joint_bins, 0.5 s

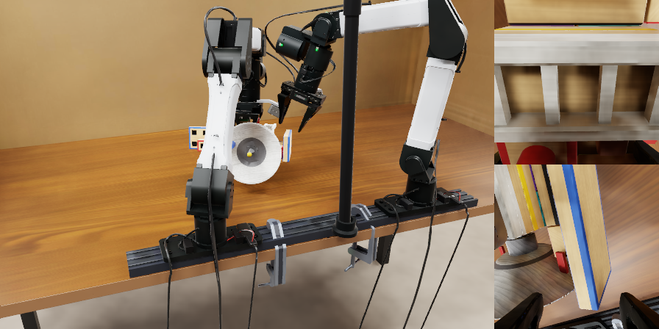R joints 42 85 74 -63 -9 85, 212 -15 178, 8 31 -95, -66 -70 -28, 50. L joints -29 126 114 -91 1 87, 322 60 119, -20 9 -98, -87 45 22, 63. Camera -722 420 517, 87 -30 -40, -33 -95 -1

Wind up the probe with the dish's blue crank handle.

128 128 128 127 128 128 134 128 129 130 126 128 129 60
